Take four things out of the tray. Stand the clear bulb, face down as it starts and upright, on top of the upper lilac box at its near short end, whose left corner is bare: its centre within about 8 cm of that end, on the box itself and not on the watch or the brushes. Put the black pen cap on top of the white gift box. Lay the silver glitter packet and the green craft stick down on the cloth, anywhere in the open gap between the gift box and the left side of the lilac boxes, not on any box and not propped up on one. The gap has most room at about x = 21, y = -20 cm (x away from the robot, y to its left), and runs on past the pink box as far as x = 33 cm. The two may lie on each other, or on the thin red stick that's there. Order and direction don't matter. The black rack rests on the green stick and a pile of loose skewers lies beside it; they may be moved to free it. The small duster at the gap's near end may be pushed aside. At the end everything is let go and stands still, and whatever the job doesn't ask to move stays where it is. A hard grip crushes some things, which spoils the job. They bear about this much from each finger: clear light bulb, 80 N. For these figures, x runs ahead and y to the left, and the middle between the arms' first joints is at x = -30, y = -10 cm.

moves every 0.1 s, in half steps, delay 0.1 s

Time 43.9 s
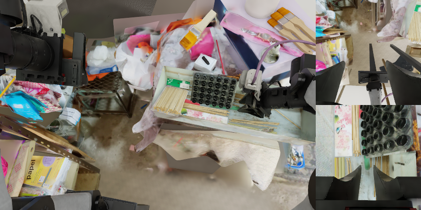C565 R550665320427562529530492595026 L438605317504587549599504485087

R499498496
hold
hold
hold
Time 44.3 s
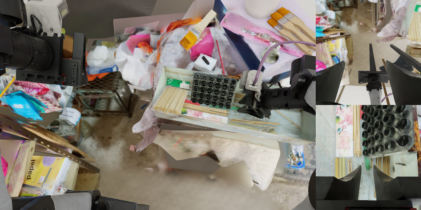C565 R549665320426561528530492595026 L438605317504587549599504485087

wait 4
R500502498499502504480
R499508494500502508480
R497512496500502508490
R494516499
